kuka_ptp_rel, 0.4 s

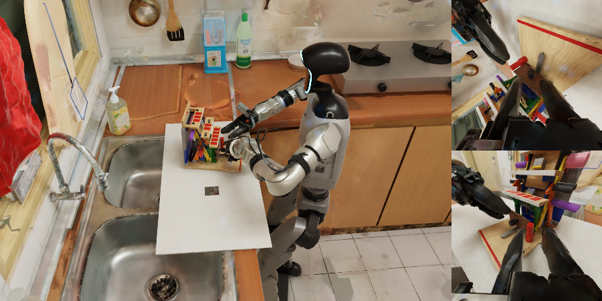R joints -22 -68 47 -14 58 -8 9, 316 -77 62, 67 73 -17, 74 -68 -1, 25. L joints -55 61 -62 -22 35 -6 -32, 305 17 69, 48 -61 -63, -4 71 -71, 28. Camera 143 1033 919, 12 -76 -64, -99 -16 0

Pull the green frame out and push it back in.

R: PTP_REL {A1 0.03, A2 0.10, A3 0.02, A4 0.01, A5 -0.11, A6 0.02, A7 -0.05}
R: GRIP(25.7)
L: GRIP(28.1)
